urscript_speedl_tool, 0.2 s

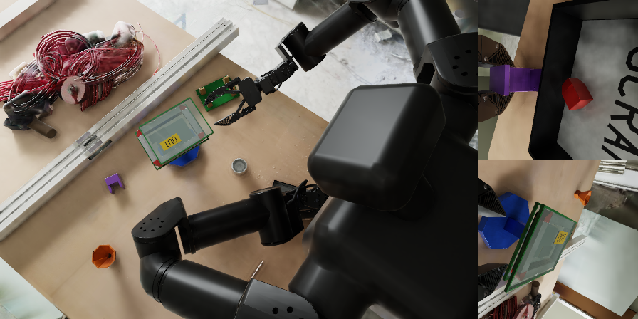R -86 853 387, -87 26 -42, -50 -46 74, 60. L 299 939 110, 71 70 0, 0 0 100, 26. Camera 964, 0 96 27, 100 0 0

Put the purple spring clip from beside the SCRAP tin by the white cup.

speedl(in_tool([0.011, 0.008, 0.000, 0.10, 0.19, 0.58]), a=5) # right
rq_move(105) # right
speedl(in_tool([-0.027, 0.021, -0.068, 0.00, 0.00, 0.00]), a=5) # left
rq_move(255) # left
